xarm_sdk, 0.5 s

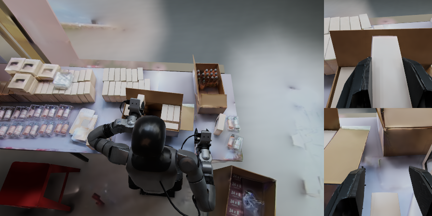R 202 -239 123, 96 1 -30, 1 -100 0, 50. L 308 106 196, 94 -8 -34, -8 -100 1, 33. Camera -167 -37 1058, 46 2 -89, 7 -100 1
right.set_servo_cartesian([201.6, -238.6, 123.5, 179.9, -72.8, 0.8])
right.set_gripper_position(529)
left.set_servo_cartesian([308.4, 106.0, 196.2, 179.1, -70.1, -3.8])
left.set_gripper_position(355)

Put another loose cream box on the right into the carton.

right.set_servo_cartesian([197.3, -237.8, 120.0, 181.2, -72.1, -0.8])
right.set_gripper_position(528)
left.set_servo_cartesian([313.9, 109.6, 203.5, 180.3, -71.2, -3.8])
left.set_gripper_position(0)
